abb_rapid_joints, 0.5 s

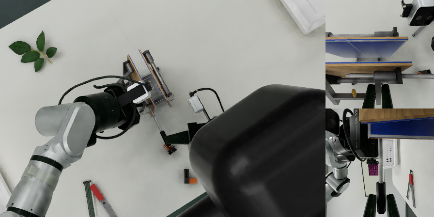R joints -23 -37 69 -81 -25 -41 -6, 211 20 156, 44 90 0, 1 0 -100, 13. L joints -60 46 -61 -82 -85 -48 -24, 343 42 140, -7 -61 -79, -99 12 -1, 8. Camera 156 80 1167, 13 -9 -99, -56 -83 0
T_ROB_R: MoveAbsJ [-23.4,-37.1,68.8,-81.4,-24.8,-41.2,-5.6], vmax, fine, tool0;
T_ROB_R: g_MoveTo 12.8;
T_ROB_L: MoveAbsJ [-59.7,46.2,-61.2,-81.8,-84.7,-47.8,-23.8], vmax, fine, tool0;
T_ROB_L: g_MoveTo 7.6;

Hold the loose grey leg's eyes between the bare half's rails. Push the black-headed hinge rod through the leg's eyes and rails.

T_ROB_R: MoveAbsJ [-24.6,-37.2,68.5,-80.5,-25.1,-41.3,-4.6], vmax, fine, tool0;
T_ROB_R: g_MoveTo 0.0;
T_ROB_L: g_MoveTo 0.0;
